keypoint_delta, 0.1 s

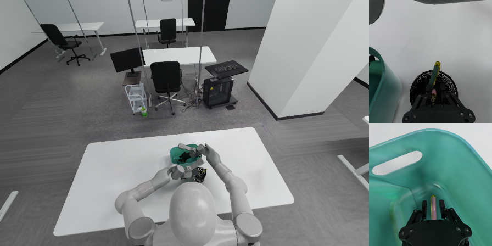R -49 1149 649, -70 70 13, 19 1 98, 26. L 111 1108 496, 66 68 30, 47 -7 -88, 19. Camera 1202, -1 73 68, 100 1 0

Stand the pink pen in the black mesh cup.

R499497500499499496501499505 L499497499502501497498501505
